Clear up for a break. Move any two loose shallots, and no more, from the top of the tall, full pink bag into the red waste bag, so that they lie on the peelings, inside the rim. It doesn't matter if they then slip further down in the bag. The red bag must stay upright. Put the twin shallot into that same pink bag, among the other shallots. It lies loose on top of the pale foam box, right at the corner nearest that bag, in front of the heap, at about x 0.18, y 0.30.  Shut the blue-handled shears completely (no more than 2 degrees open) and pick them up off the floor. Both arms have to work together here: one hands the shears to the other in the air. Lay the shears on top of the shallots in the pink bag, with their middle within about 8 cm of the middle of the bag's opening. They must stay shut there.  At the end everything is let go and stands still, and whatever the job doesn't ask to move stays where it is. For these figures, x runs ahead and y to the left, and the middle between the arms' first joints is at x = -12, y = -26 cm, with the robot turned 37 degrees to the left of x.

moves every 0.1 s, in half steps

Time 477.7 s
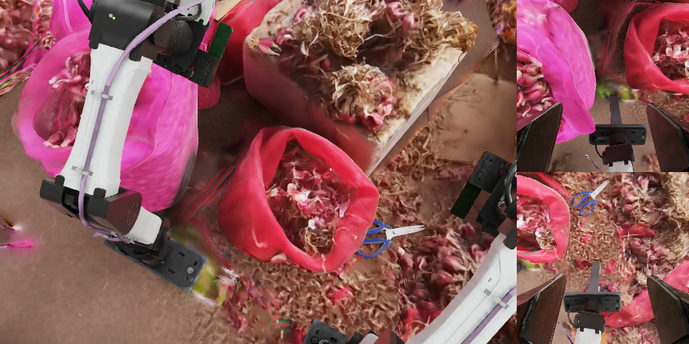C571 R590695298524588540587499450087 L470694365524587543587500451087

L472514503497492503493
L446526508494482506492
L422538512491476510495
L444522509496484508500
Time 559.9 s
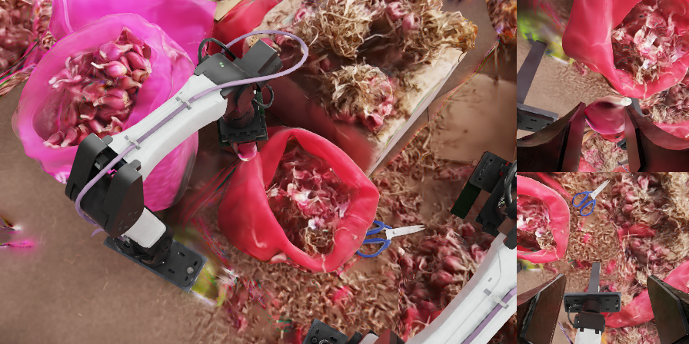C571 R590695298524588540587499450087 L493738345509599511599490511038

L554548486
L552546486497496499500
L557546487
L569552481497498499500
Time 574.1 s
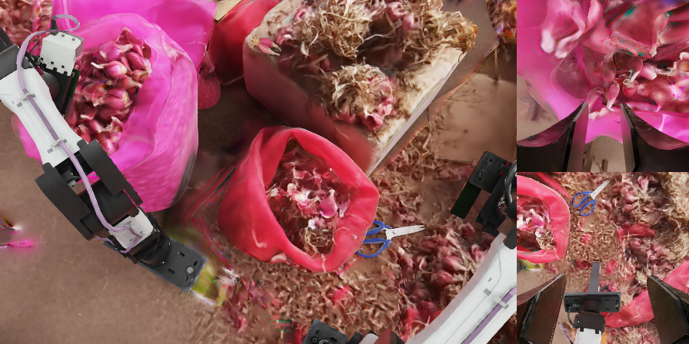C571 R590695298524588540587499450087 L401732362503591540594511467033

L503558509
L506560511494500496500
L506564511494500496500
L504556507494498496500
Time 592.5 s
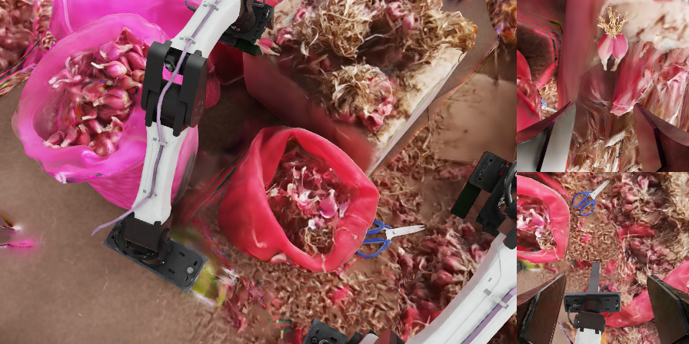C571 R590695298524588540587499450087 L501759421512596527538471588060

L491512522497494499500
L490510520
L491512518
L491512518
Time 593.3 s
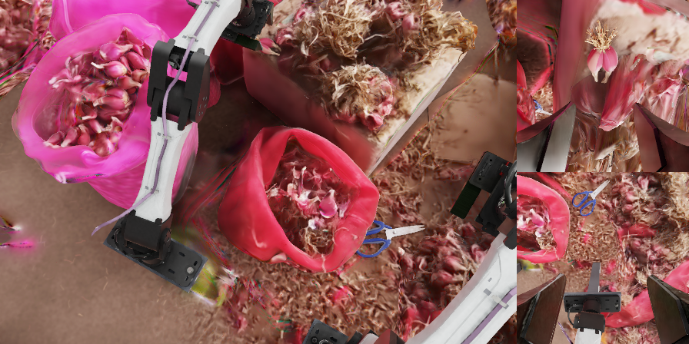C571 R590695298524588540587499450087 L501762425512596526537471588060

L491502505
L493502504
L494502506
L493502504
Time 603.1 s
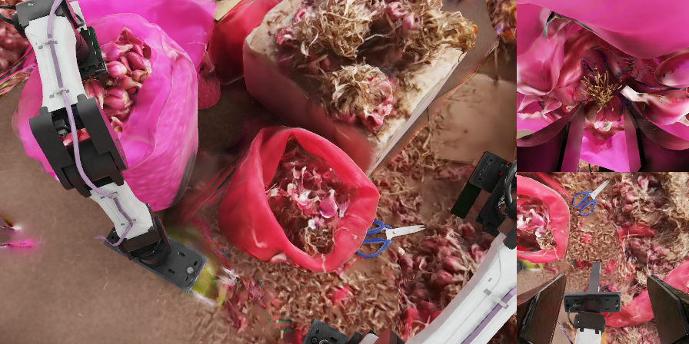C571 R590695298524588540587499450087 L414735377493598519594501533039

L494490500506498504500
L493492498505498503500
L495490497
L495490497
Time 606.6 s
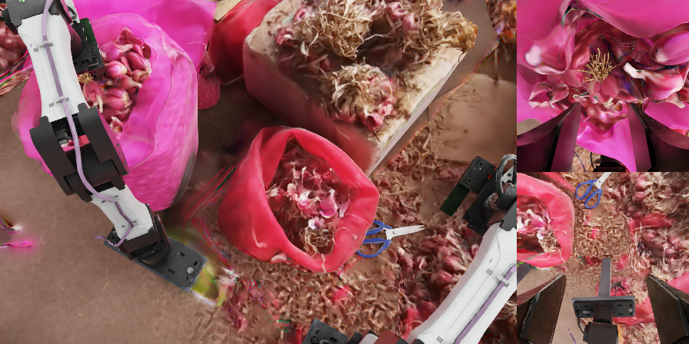C571 R590714301518593533581505442087 L413726376491597523594501533049

R513556527504518501500 L512466485
R516558528504520499500 L514470485501512504500
R519566532502520499500 L516472486502518506500
R517582532499522503500 L519468487503524508500
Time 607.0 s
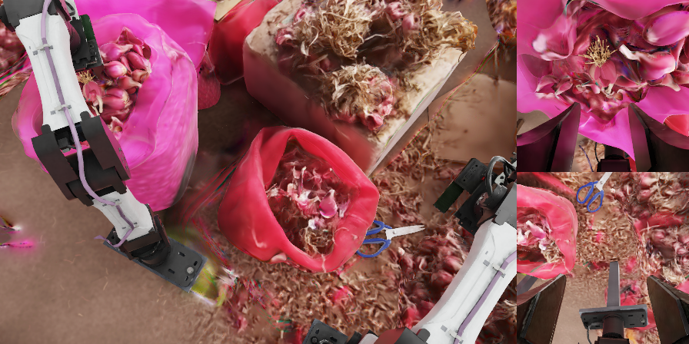C571 R590722303518593532577507436087 L414721375490596525595502530049

R516568528499518503500 L516474492503522508500
R518574530499520503500 L515472493503522508500
R518578530499522503500 L515474493503524508500
R517592530495524504500 L516470492503526509500
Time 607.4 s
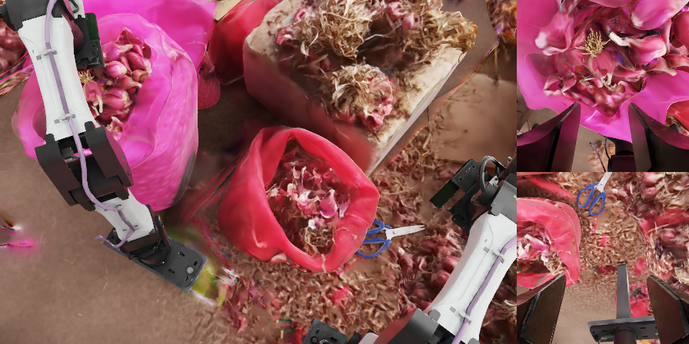C571 R592735307518594528570509429087 L416716373489595528598506518049

R513576527495518504500 L513474496503522508500
R513576527497520503500 L515472495503522509500
R515578526498520501500 L513472496503524509500
R513592527495522504500 L516470492503526509500
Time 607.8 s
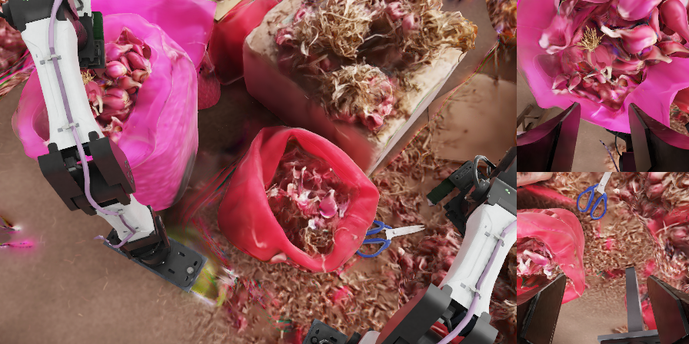C571 R593746310517595525563509423087 L418711372489594531599510507049

R511580521494518502500 L513474494504522507500
R512580523494520502500 L508484497502514506500
R512582523496522501500 L506496500501508502500
R511594526494524502500 L505502503
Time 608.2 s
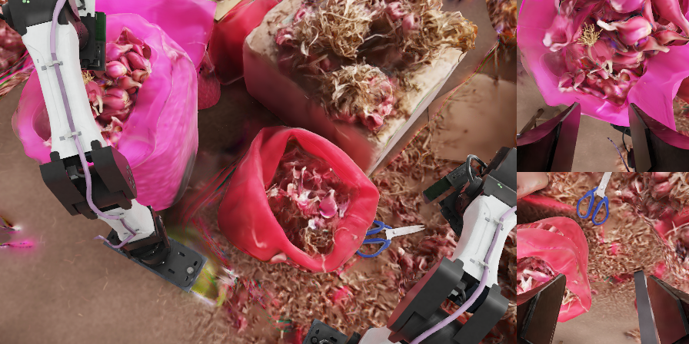C571 R594756313516596522557509418087 L419708371488594533599512501049

R506582517492520503500 L504504505
R508580516492520503500 L504504505
R511582520494520500500 L504504505
R511596520492522503500 L504504505
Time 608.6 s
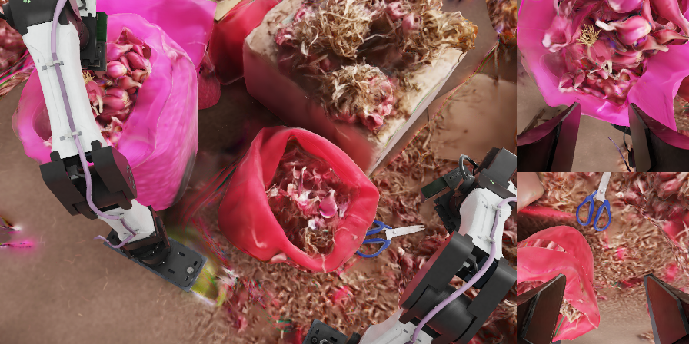C571 R596770317515597517548508412087 L419708371489594533599512500049

R505582515492518501500 L501504504
R505580515494520500500 L501504504
R508580518494522500500 L501504504
R509594520492524501500 L501504504
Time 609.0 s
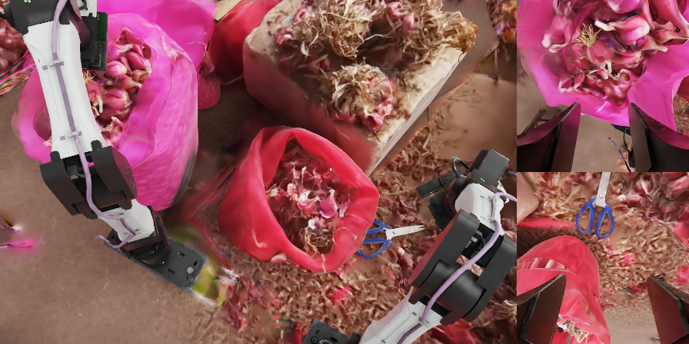C571 R596782319514598513539507408087 L419708371489594533599512500049

R508580516492520501500 L501504502
R512572523495520497500 L501504502
R517570532496520495500 L499504503
R520582535496522495500 L499504503
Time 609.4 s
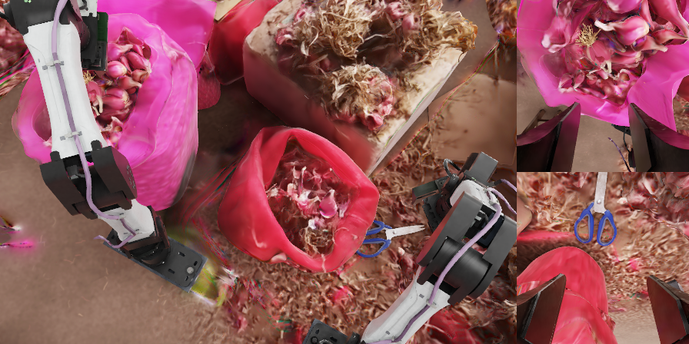C571 R596792321513599509532504405087 L419708371489594533599512500049

R512574523495518497500
R505576515493518498500
R503578516493518498500
R502592518493520498500
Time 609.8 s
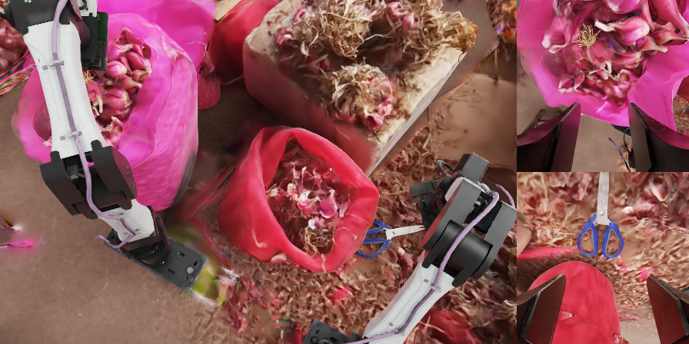C571 R597806325513599506523503403087 L419708371489594533599512500049

R498578511493516498500
R489578506493510498500
R487580506494506496500
R486588509496504495500
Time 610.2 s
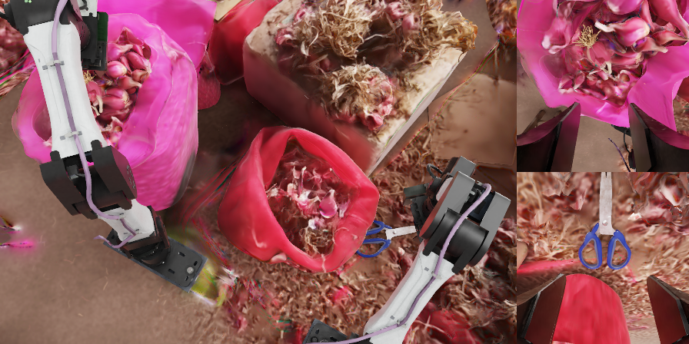C571 R596816326513599504519502402087 L419709371489594533599512500049

R487580504496504495500
R485570499497504497500
R490558501496504495500
R493554504
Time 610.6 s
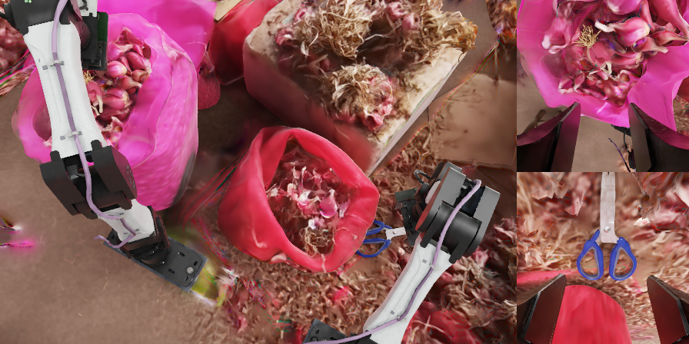C571 R593827327513599504518501402087 L419709371489594533599512500049

R492552501
R490546495
R490540491
R492536490
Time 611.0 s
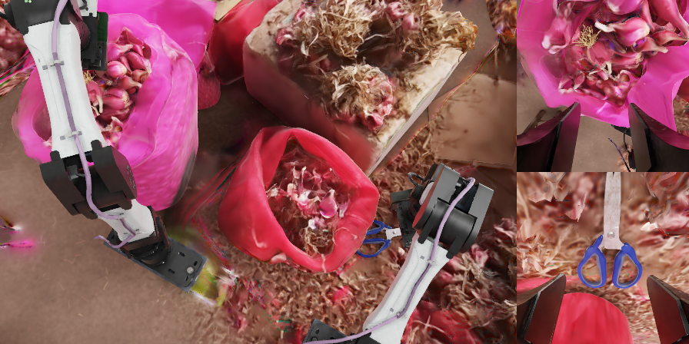C571 R592831328514599504518502402087 L419709371489594533599512500049

R493534492
R491536492
R490536491
R492532488495500497500
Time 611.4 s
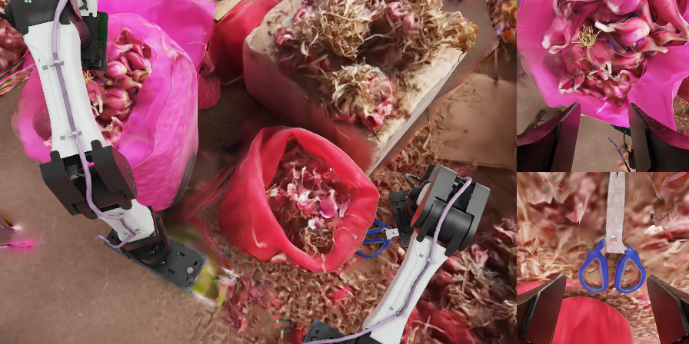C571 R591834328514599505518502402087 L419709371489594533599512500049

R493526485493500498500
R496520487493500498500
R495520485493500498500
R495520485493500498500
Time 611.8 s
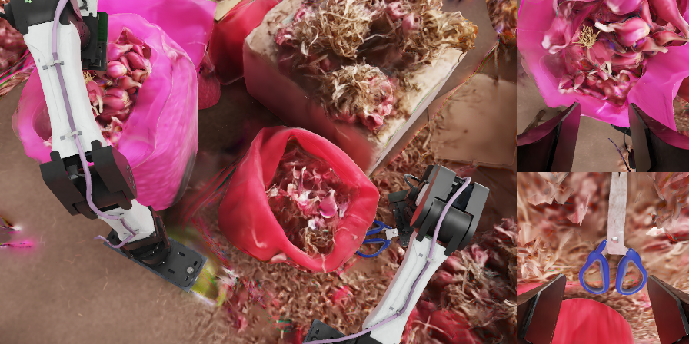C571 R591835329514599505518503402087 L419709371489594533599512500049

R492520484493500498500
R493516485494500500500
R497510491
R501502496
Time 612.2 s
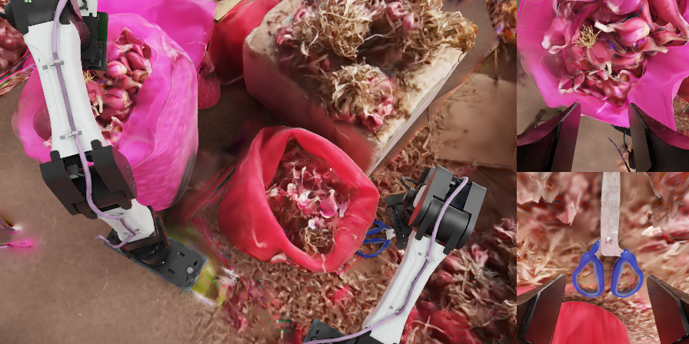C571 R590837327515599503518500402087 L419709371489594533599512500049

hold
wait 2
R494520496
R489536493
R486548490
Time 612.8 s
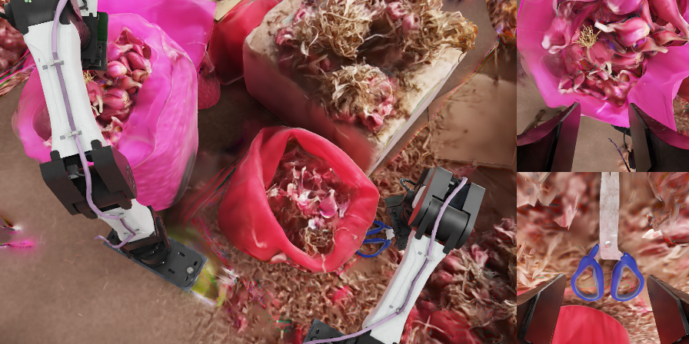C571 R590839327515599503518500402087 L419709371489594533599512500049

R487538492
R494528502
R502522512
R505520515
